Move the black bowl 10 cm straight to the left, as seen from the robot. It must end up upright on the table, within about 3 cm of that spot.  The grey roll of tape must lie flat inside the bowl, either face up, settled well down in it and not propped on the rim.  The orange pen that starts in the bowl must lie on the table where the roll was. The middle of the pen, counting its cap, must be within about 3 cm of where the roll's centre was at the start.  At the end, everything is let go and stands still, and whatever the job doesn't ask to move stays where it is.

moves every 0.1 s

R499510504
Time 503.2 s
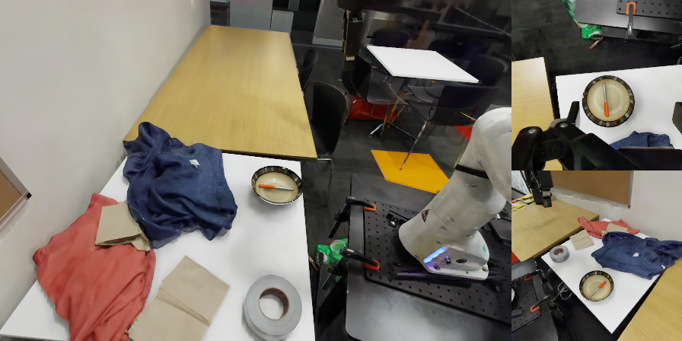C543 R558549401524597510482514403088e649484343

R497520509498500501500
R495533515497501502495
R494542519496501503495
R494547521494501504500
R494548520493501505495
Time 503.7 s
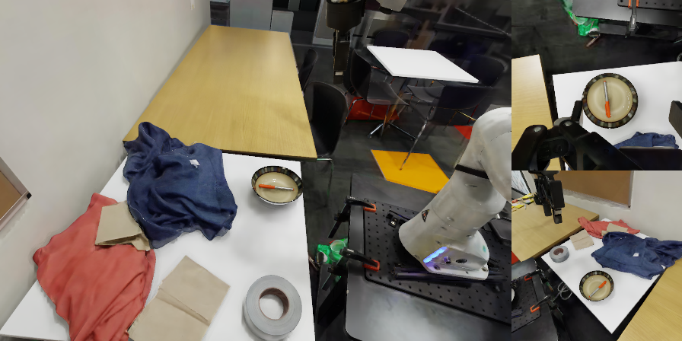C543 R556561407523597506481511402082e646484346

R493547519492501506495
R493546519492501506500
R495533513494501505500
R494533513494501505495
R493535514493501506495
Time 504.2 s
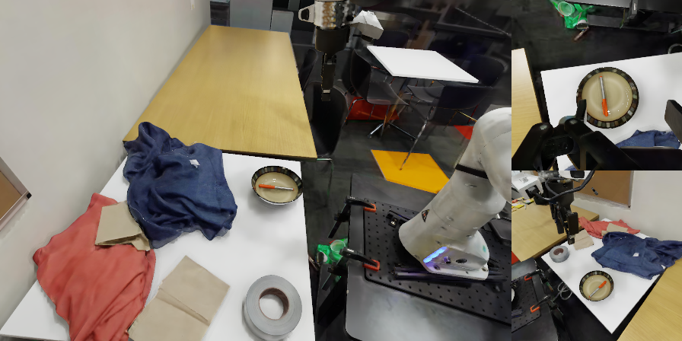C543 R555576413518598498478502402074e640483350

R492541516492501507500
R495533514493501506500
R495535515494501505495
R493536516493501506495
R492541517493501507500
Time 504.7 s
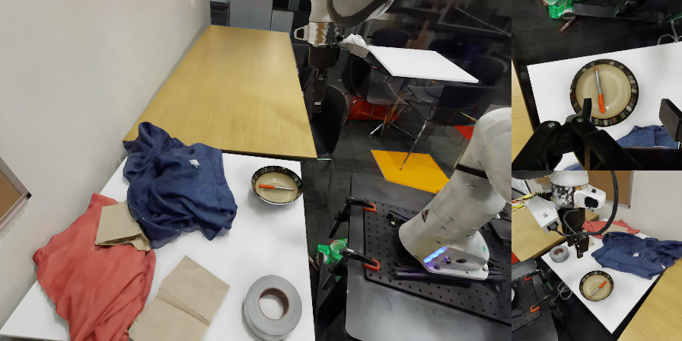C543 R553589419512599490477493403067e633483354

R494532515494501505500
R494534516494501505495
R492536517494501506495
R491540520493502506500
R493532518495501505500
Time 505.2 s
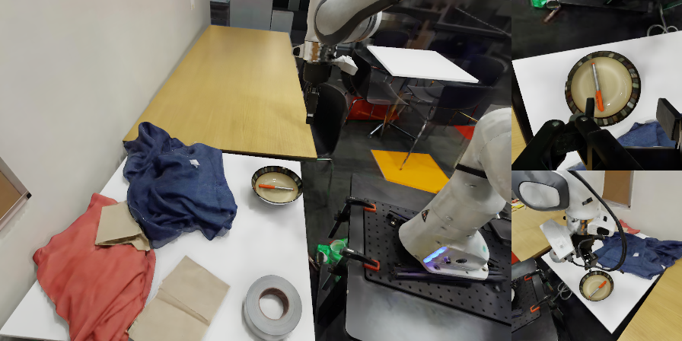C543 R551603423507598481475483405062e623485360

R493533520494501505495
R490534521494501505495
R489538524493502506500
R491531522495501504500
R491534523495501504494
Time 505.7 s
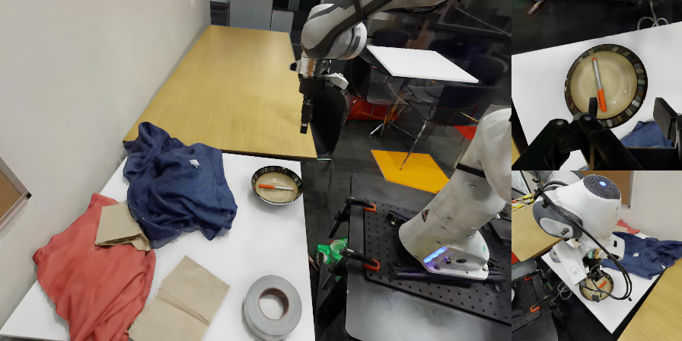C543 R550616428502596473474474407057e612489366

R489536524495501505494
R488540525494501506500
R490532522496501505500
R490534523495501505496
R488536523495501506500
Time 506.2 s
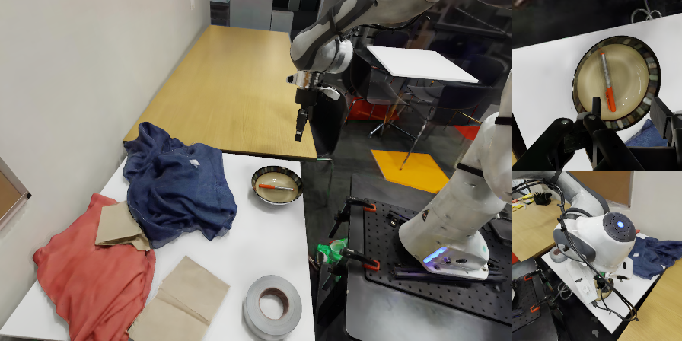C543 R548629434496594466474466410049e601495374

R487540524494501506500
R489532520495501505500
R489534521495501504500
R488532519495501505500
R487531518495500505500
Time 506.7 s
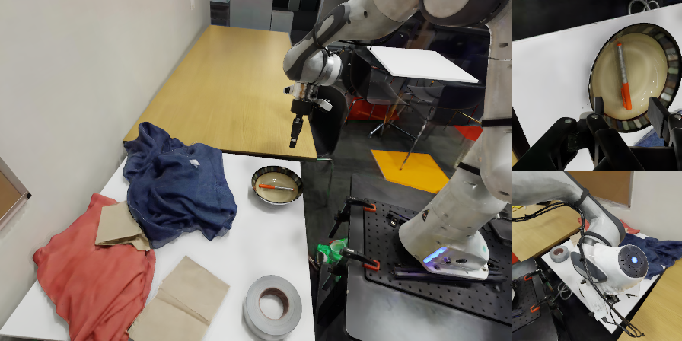C543 R547642441492592462474461412047e593504383

R489528516495500504500
R490521513496500504500
R490516511496500504495
R491512509496500504495
R491509507496500503500
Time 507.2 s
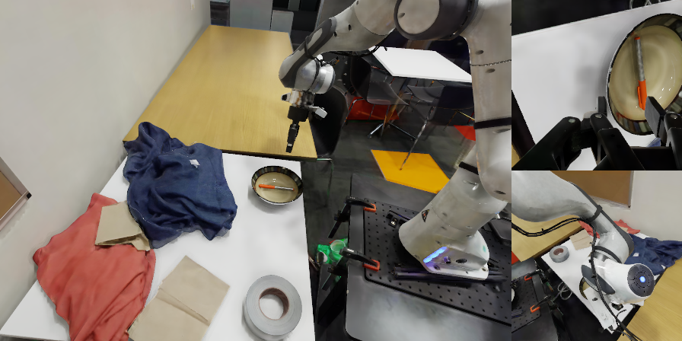C543 R545651445490591460474458413042e589511390

R492507506496500503500
R493507505496500503500
R493506505497500503500
R493507505497500503500
R493505504497500503500
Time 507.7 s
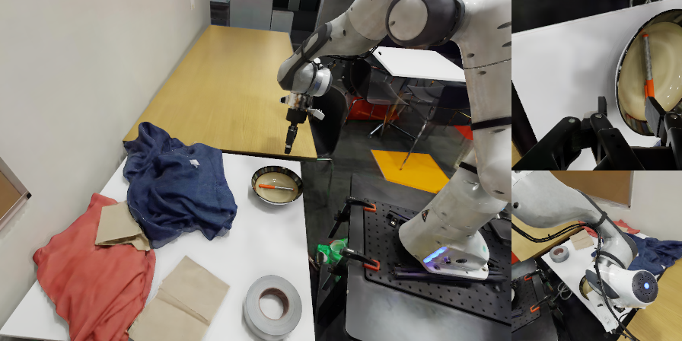C543 R545654447490590459474457413042e588515392

R494503502497500503500
R494500501497500503500
R495498501497500503500
R495497500497500503500
R495497500497500503500
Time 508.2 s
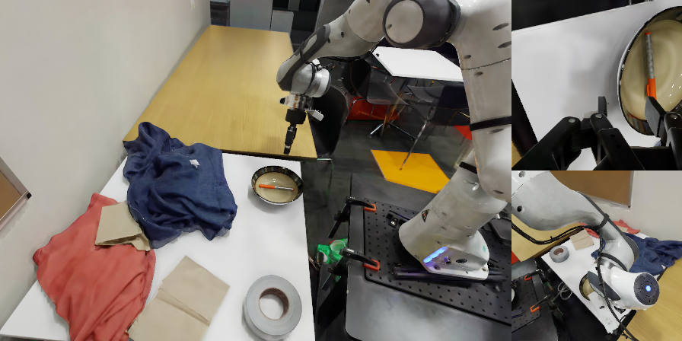C543 R544655447489590458474456414042e588516393

R496498500498500503500
R498499500
hold
hold
hold
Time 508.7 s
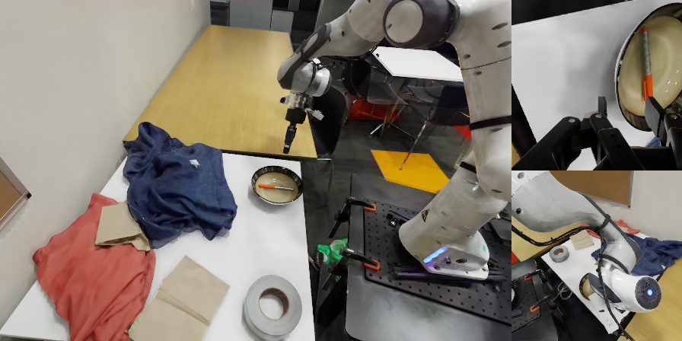C543 R543655447487589456475454415042e588517394

hold
R499507497
R498515493
R496526488500500499495
R496533486501500499495
R497531490
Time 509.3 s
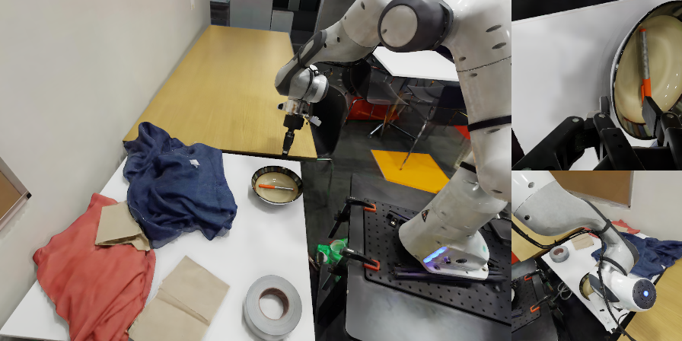C543 R542660442487588454475452416037e587519395

R497529493503500499500
R498524495504500499500
R498520497504500500500
R498517498504501500500
R499514499504501500500
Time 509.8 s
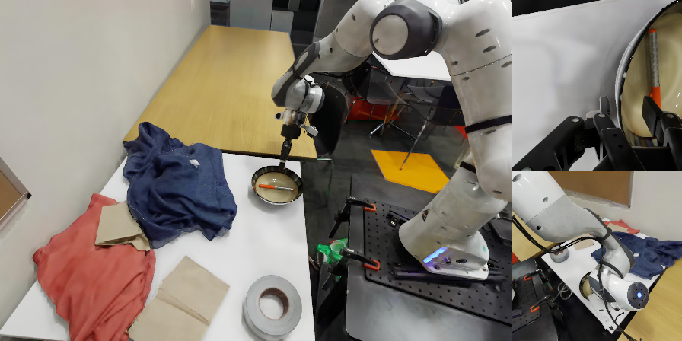C543 R540668439487588453476452416037e584523396

R500513499504500499500
R501511499504500499500
R500511499504500499500
R500510500504500499500
R501509501504500499500
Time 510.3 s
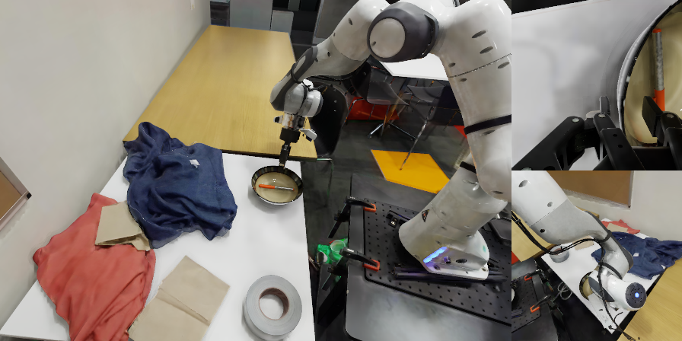C543 R540671438487588453476452416037e583524396

R501508501504500499500
R501507502504501500500
R501505503504501500500
R502504503504500499500
R502504503503500499500
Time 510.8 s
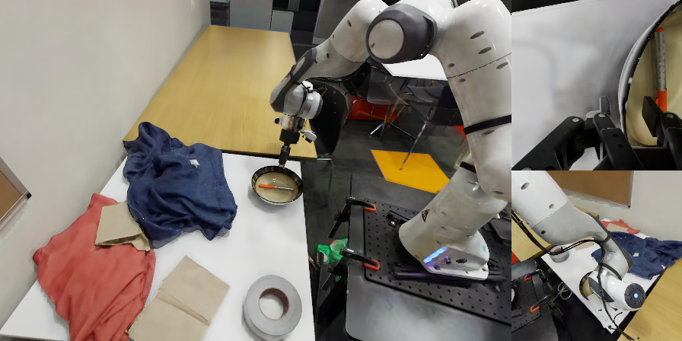C543 R539672437487588454475452416037e583525397

R502503503503500499500
R502503502503500499463
R502502500502500499463
R502501498501500499466
R503500497501500499476
